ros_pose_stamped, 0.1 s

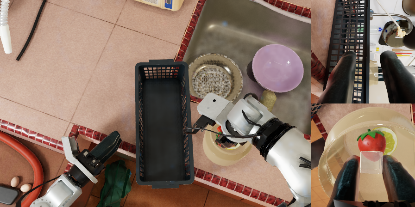R 280 -158 91, 0 1 -100, 78 -63 0, 23. L 275 99 74, 74 -67 -2, 1 -1 100, 28. Camera 76 5 922, 32 1 -95, 2 -100 0
right_pose: {position: {x: 0.2797, y: -0.1580, z: 0.0906}, orientation: {x: -0.902, y: -0.431, z: -0.004, w: 0.004}}
right_gripper: {position: 0.0226}
left_pose: {position: {x: 0.2753, y: 0.0987, z: 0.0736}, orientation: {x: 0.651, y: 0.289, z: 0.282, w: 0.643}}
left_gripper: {position: 0.0277}

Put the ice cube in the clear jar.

right_pose: {position: {x: 0.2798, y: -0.1565, z: 0.0873}, orientation: {x: -0.901, y: -0.434, z: -0.002, w: 0.005}}
right_gripper: {position: 0.0355}
left_pose: {position: {x: 0.2754, y: 0.0986, z: 0.0734}, orientation: {x: 0.651, y: 0.289, z: 0.281, w: 0.643}}
left_gripper: {position: 0.0278}
